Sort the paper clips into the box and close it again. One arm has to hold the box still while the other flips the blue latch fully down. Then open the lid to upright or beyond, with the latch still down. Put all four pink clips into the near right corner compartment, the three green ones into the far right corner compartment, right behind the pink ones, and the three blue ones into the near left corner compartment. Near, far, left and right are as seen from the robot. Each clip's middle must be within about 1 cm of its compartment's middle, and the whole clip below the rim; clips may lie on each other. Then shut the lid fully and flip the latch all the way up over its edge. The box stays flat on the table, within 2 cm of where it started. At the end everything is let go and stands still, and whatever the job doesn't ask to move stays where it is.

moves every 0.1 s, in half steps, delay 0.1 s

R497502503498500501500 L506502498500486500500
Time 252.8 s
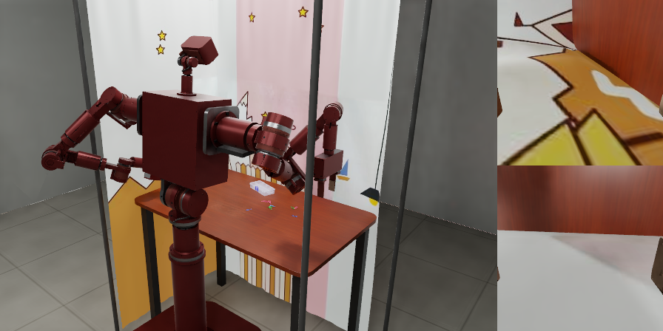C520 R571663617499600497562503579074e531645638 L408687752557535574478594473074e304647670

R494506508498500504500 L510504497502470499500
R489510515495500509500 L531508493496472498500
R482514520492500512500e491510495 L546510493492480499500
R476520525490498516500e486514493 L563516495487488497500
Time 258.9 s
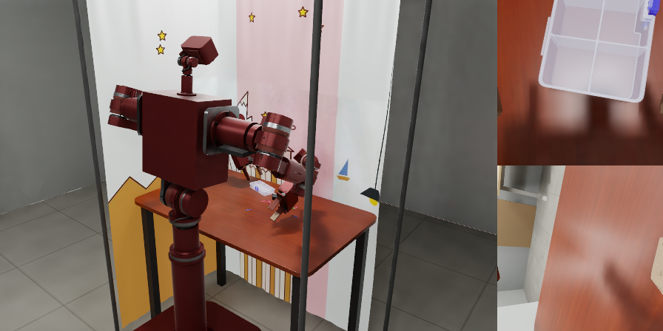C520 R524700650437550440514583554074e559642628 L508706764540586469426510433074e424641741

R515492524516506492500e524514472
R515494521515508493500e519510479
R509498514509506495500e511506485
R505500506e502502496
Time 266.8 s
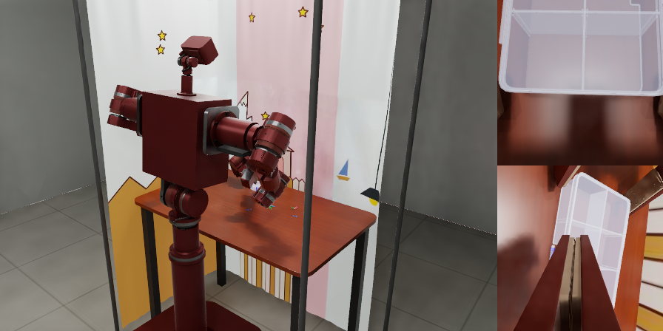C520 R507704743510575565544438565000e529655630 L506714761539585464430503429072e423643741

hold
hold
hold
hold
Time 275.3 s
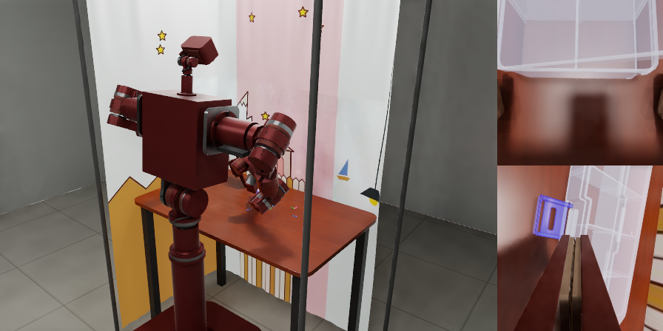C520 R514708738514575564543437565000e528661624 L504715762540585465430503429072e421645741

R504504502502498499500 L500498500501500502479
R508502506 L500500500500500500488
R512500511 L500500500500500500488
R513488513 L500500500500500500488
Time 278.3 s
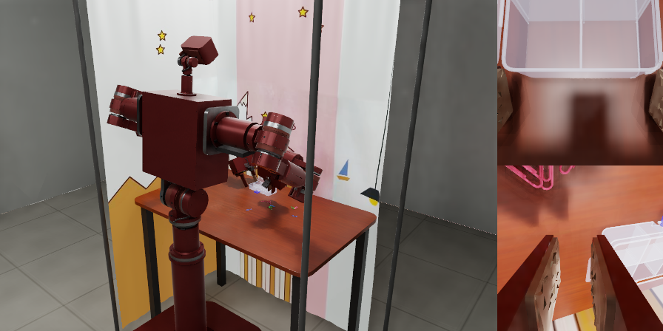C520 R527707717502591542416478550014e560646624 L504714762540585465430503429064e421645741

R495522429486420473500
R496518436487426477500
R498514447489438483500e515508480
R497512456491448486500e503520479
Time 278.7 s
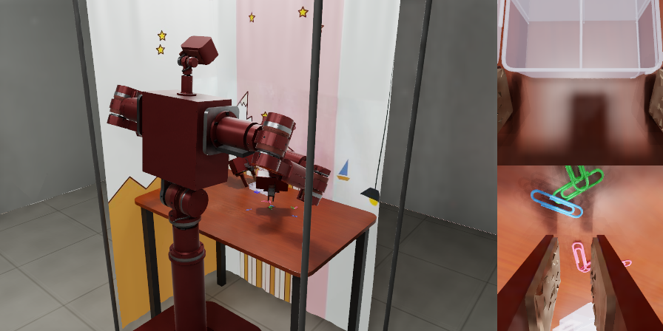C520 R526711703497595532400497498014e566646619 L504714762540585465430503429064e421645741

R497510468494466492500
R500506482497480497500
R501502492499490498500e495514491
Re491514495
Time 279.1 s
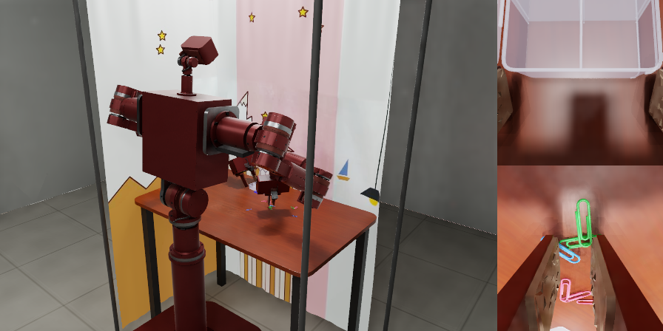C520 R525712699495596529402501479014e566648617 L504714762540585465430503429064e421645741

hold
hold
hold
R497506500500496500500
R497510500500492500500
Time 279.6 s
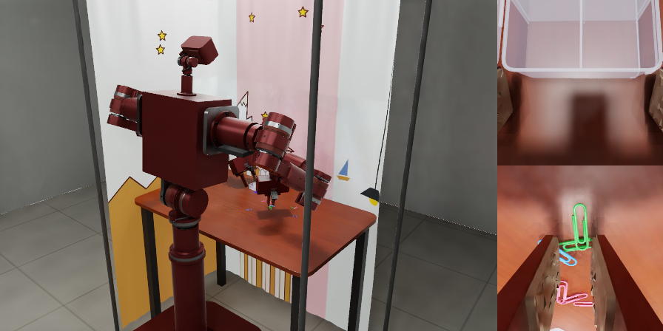C520 R525712699494596529402500478014e565650616 L504714762540585465430503429064e421645741

R497514500501492502500
R497518500501492502500e481528487
R499516498e477530488
R496512498
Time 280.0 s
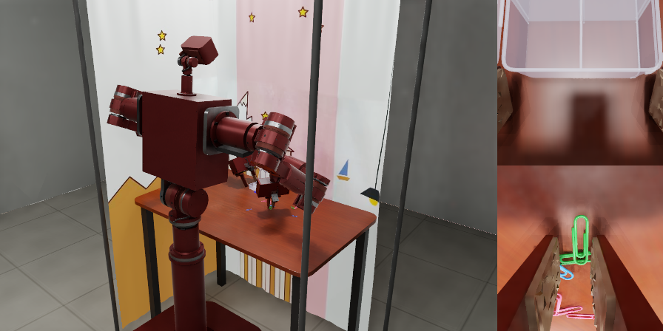C520 R524715698492595529404500473014e564652615 L504714762540585465430503429064e421645741

R500508500
R500506500
Re490510498
Re490510498
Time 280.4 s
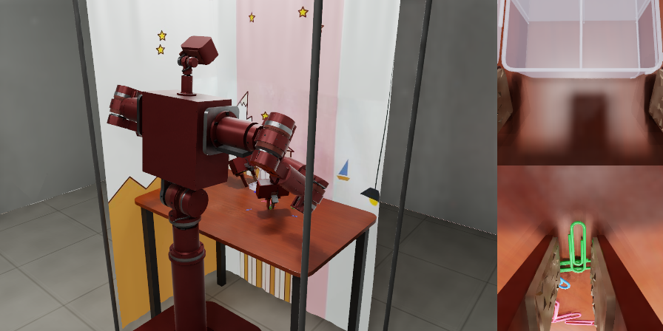C520 R524716699492595529404500473014e562654614 L504714762540585465430503429064e421645741

hold
hold
hold
hold
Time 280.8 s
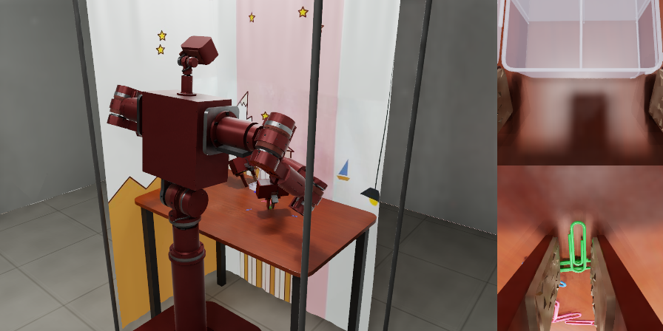C520 R524716699492595529404500473014e562655614 L504714762540585465430503429064e421645741

R500500500500500500495
R498500501500500500495
R498500501500500500495
R500500500500500500495
R500500500500500500495
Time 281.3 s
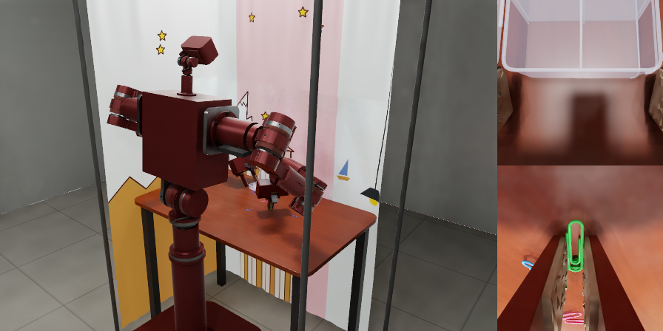C520 R524716699492595529404500473006e561655614 L504714762540585465430503429064e421645741

R500500500500500500495
R500500500500500500495
R500500500500500500507
R500494500
R501488502
R502478524502502499500
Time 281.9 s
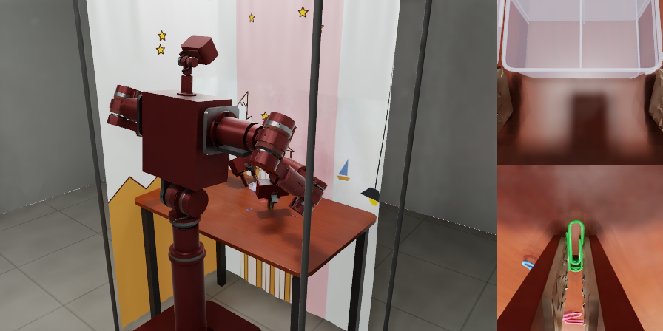C520 R525716699492595529404500473006e561654615 L504714762540585465430503429064e421645741

R505468547506504498500
R511464579509506498500e469482544
R516466601509510498500e456476557
R516472614512512498500
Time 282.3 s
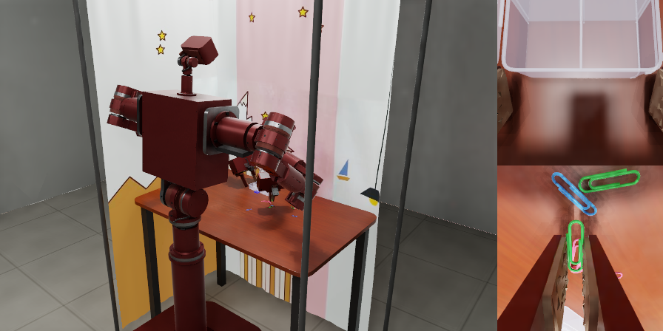C520 R527709714495594533402503478006e556649623 L504714762540585465430503429064e421645741

R521478620514510499500
R514482608512510498500
R504484596508512501500
R492490572507508502500
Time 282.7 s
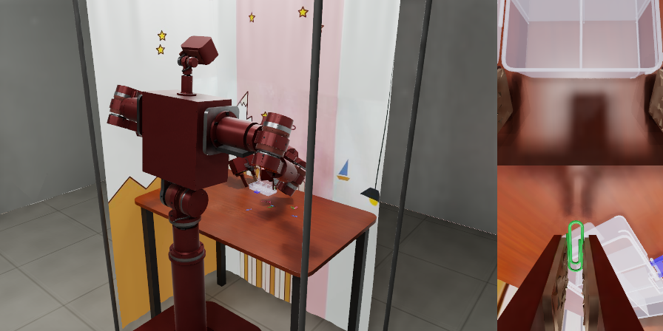C520 R531706737499591541401505487006e546641635 L504714762540585465430503429064e421645741

R485498551506506501500
R488508526
R493514511
R500514503
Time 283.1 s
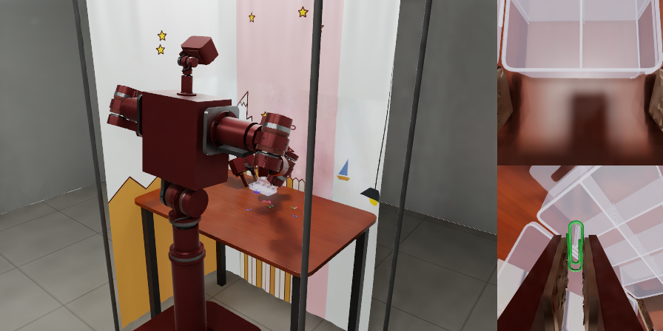C520 R529707744500590544401505490006e537637641 L504714762540585465430503429064e421645741

R497510500
R497504500
hold
hold
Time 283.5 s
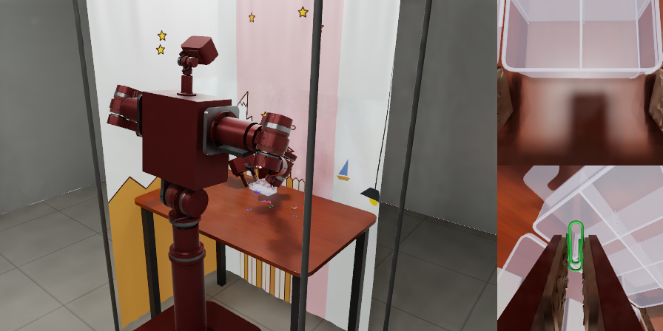C520 R529708744500590544401505490006e536637641 L504714762540585465430503429064e421645741

hold
R500500500501502502514
R500500500501502502508
hold
hold
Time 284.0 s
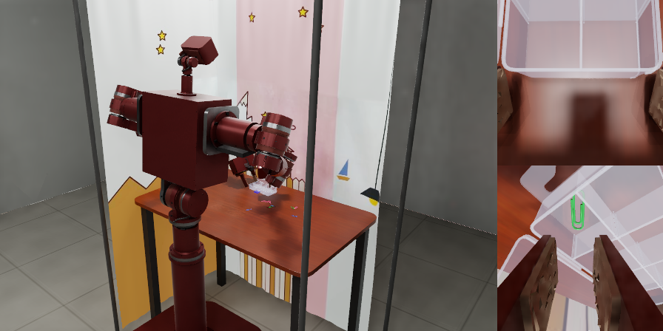C520 R528708744500590544401504491015e536637641 L504714762540585465430503429064e421645741

hold
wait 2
R502494499
R501490494
R495492460498502501500
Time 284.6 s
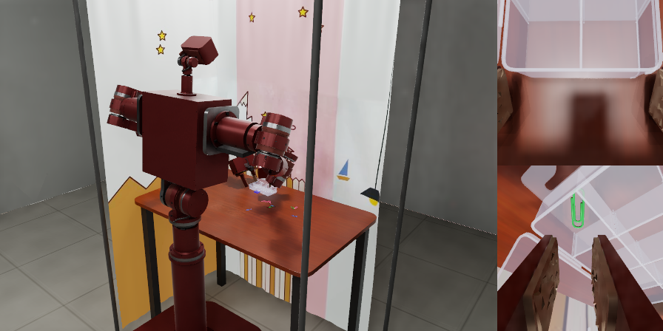C520 R528708743500590544401505491015e538639639 L504714762540585465430503429064e421645741

R493496425500506503500
R496512397500508503500
R492524380499510506500
R492524403498508504500
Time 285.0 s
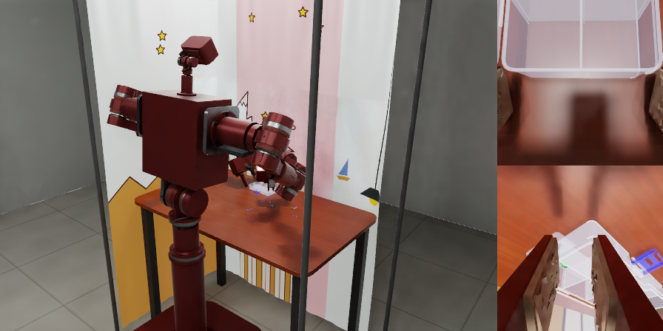C520 R525708723499590544400501497015e550650627 L504714762540585465430503429064e421645741

R497522430498506501500
R498510466
R500506490
hold
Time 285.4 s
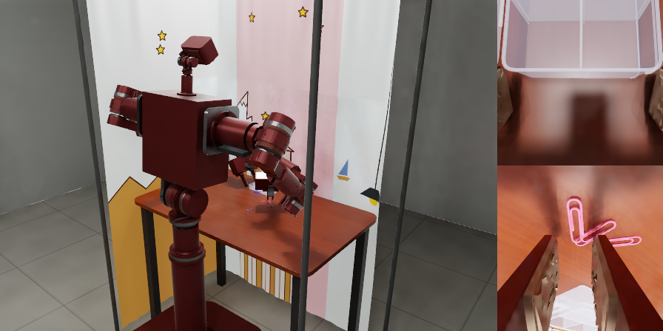C520 R525711714500590543400501499014e554657618 L504714762540585465430503429064e421645741

hold
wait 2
R501504502500496500500
R501510502500494500500
R500514503500494500500
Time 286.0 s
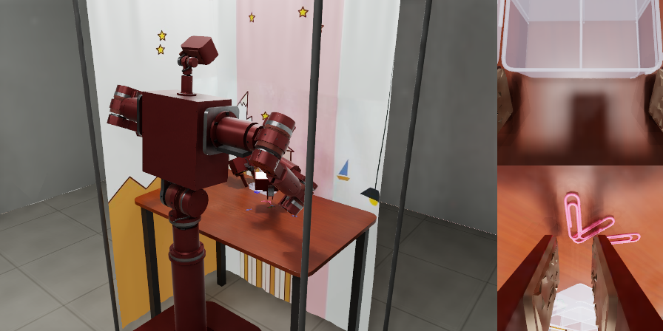C520 R525711715499590544400500498014e554657618 L504714762540585465430503429064e421645741

R500518503500494500500
R501516502
R500512500
R500508500
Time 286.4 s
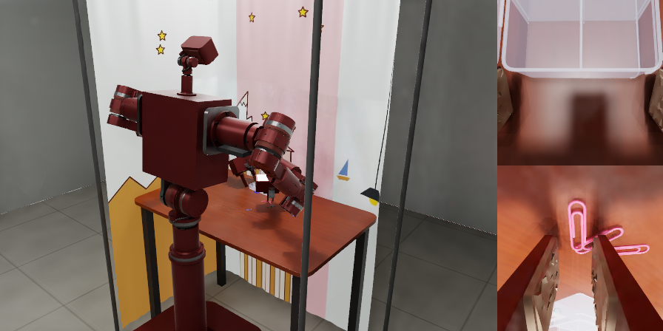C520 R525714716498590544400500495014e554657618 L504714762540585465430503429064e421645741

R500506500
hold
hold
hold
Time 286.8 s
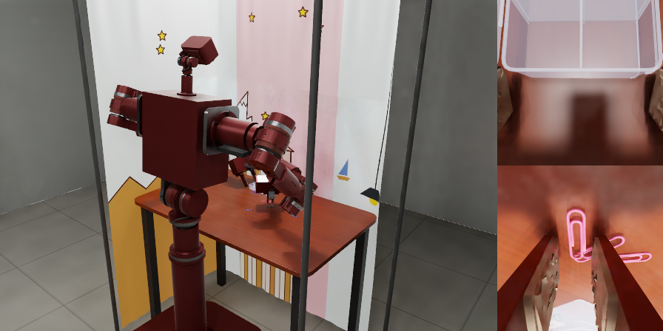C520 R525715716498590544400500495014e553657618 L504714762540585465430503429064e421645741

hold
hold
R500502500
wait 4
R502502499500500500495
R500502500500500500495
R500500500500500500495
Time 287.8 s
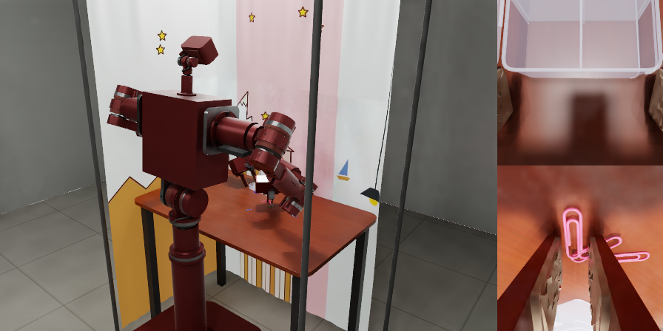C520 R525715716497590544400500494011e553657618 L504714762540585465430503429064e421645741

R500500500498500501495
R500500500500500500495
R502500499500500500495
R500500500500500500495
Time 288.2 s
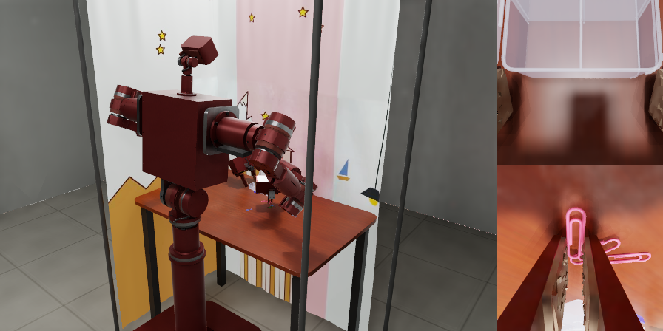C520 R525715716498590544400500494006e553657618 L504714762540585465430503429064e421645741

R500500500500500500507
hold
hold
hold
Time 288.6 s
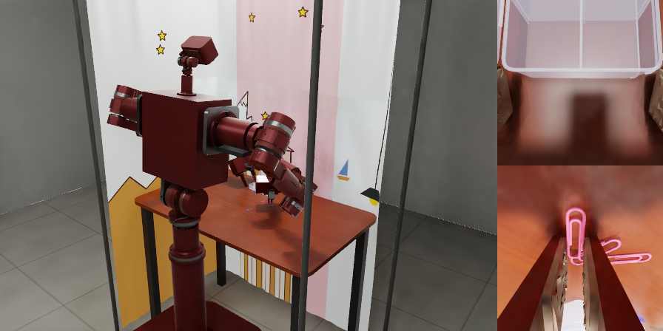C520 R525715716498590544400500494006e553657618 L504714762540585465430503429064e421645741

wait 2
R500494503
R500488503
R498472533
R495458563500496497500
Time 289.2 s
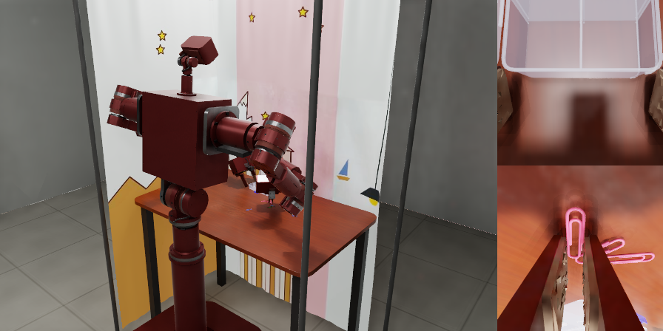C520 R525714718498590543400501494006e552654621 L504714762540585465430503429064e421645741

R490458589501494494500
R488466598501494494500
R489484571
R493500542
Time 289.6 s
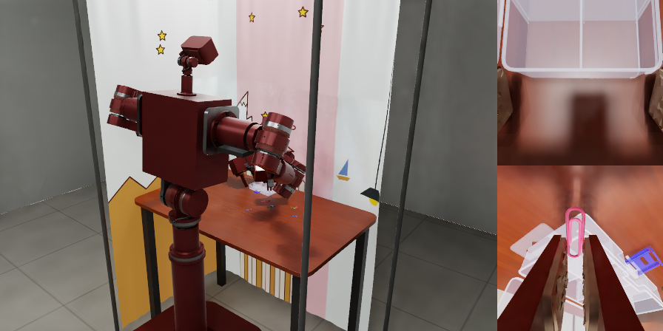C520 R524707735499590544401504491006e545645633 L504714762540585465430503429064e421645741

R497508518
R497508505
R498506501
hold
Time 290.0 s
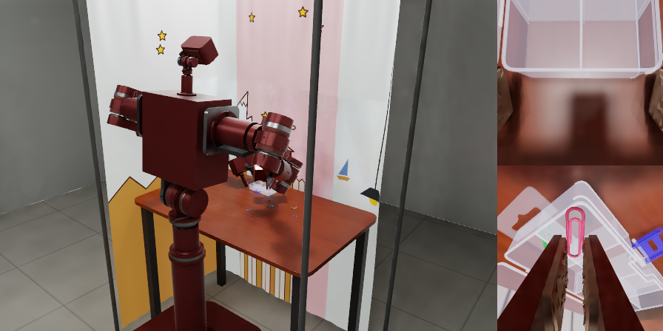C520 R524709737499590543400504491006e541642636 L504714762540585465430503429064e421645741

hold
hold
hold
R500500500502498499514
R500498500502498499508
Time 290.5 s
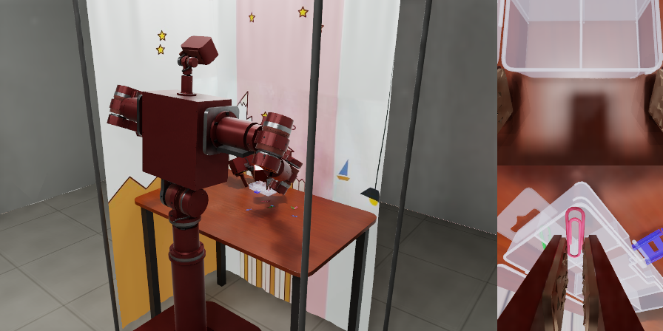C520 R524709737499590543401504491011e541642636 L504714762540585465430503429064e421645741

hold
hold
hold
hold
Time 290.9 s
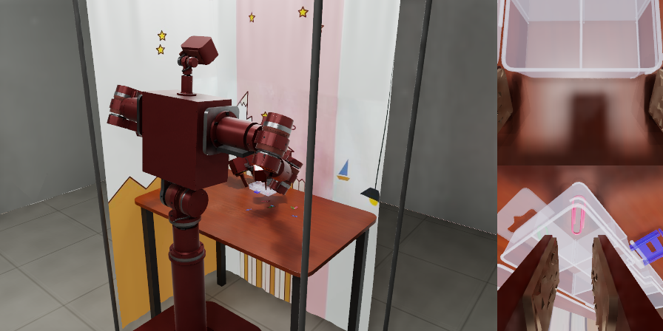C520 R523709737499590544401504490015e541643636 L504714762540585465430503429064e421645741

hold
R499496498
R500492497500502500500
R489488478495518504500
R477486459491532508500
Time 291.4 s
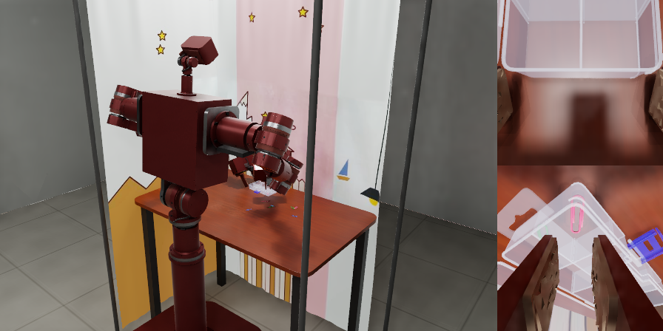C520 R523707735501591542400503496015e541644635 L504714762540585465430503429064e421645741

R464492431488552507500
R453500409485570510500
R442512395486580509500
R438520388488586505500
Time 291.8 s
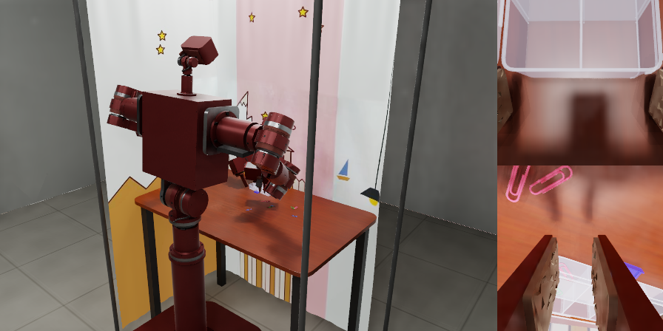C520 R514707717513595530411498546015e536649633 L504714762540585465430503429064e421645741

R441522393493580501500
R445518405496572498500e456522487
R461514434497550500500e480504498
R478508458499530498500
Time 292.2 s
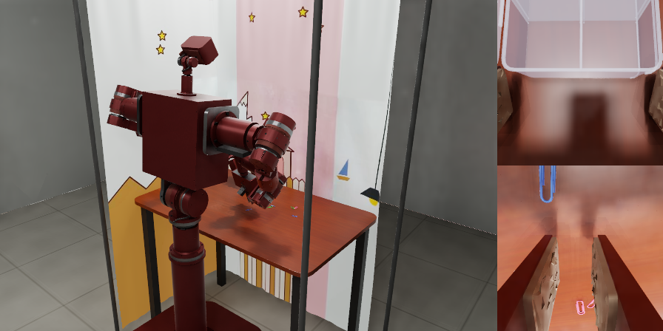C520 R503711700524595517443499582015e526655630 L504714762540585465430503429064e421645741

R489504480499514498500
R495500494
hold
hold
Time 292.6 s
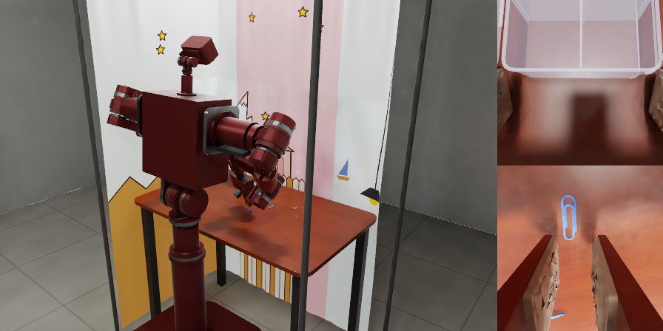C520 R501711696526595514452500587015e524656629 L504714762540585465430503429064e421645741

hold
R502506499500502500500
R500512497500504500500
R500518497
R502520496501504502500e518494503
R502516496e522490508
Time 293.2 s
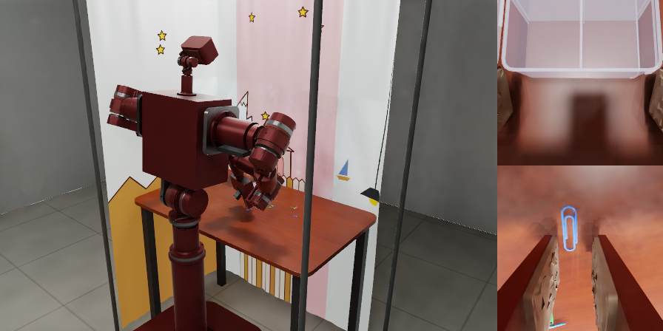C520 R501715695526596514454500589015e525656629 L504714762540585465430503429064e421645741

R503512500
R500508500
R500506500
Re508492506
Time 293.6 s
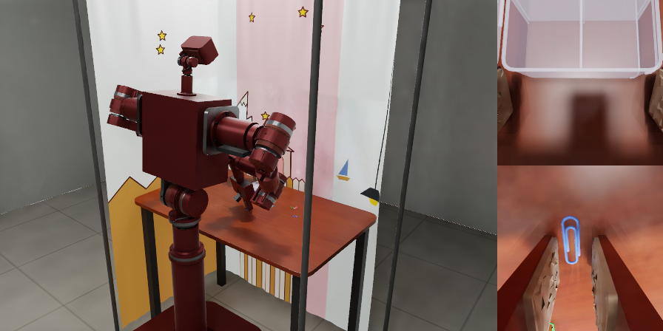C520 R501716695526595514454499589015e527655630 L504714762540585465430503429064e421645741

Re508492506
hold
hold
hold
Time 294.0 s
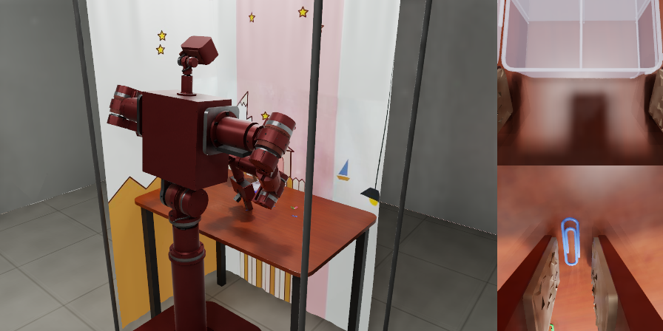C520 R501716695526595514454500589015e528655630 L504714762540585465430503429064e421645741

R500500500500500500495
R500500500500500500495
R500500500500500500495
R500500500500500500495
R500500500500500500495
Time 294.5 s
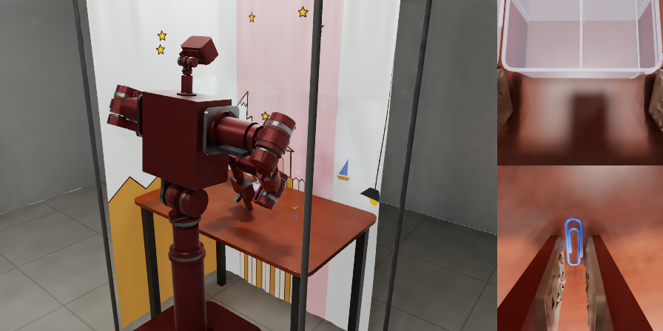C520 R501716695526595514454500589007e528654630 L504714762540585465430503429064e421645741

R500500500500500500495
R500500500500500500495
R501500502500500500495
R500494500500500500495
R500490500500500500507
R502480519503490500500
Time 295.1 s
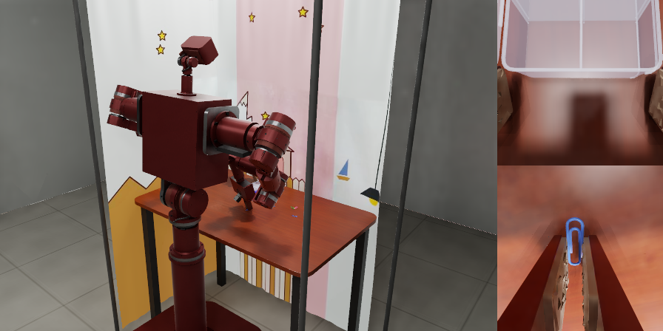C520 R502716695527595514454500589006e528654631 L504714762540585465430503429064e421645741

R502470537507482502500
R504470564511470501500
R506474583516458500500e533464522
R510480603519448498500e535464520
